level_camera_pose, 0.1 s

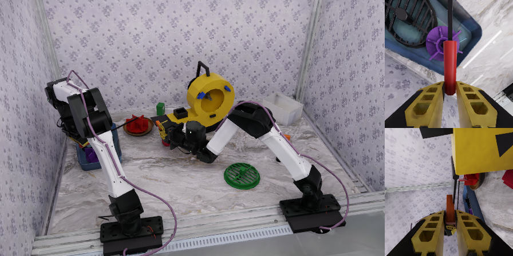R -127 813 1133, -74 -3 67, -9 99 -5, 14. L -419 814 1030, 16 99 4, 79 -10 -61, 18. Camera 941, 0 58 81, 100 0 0
R468703533426497567491599495014 L395704507516599504579490439018

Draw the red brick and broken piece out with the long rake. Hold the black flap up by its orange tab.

R468703534425497566491599495000 L403703515522594526584495446000
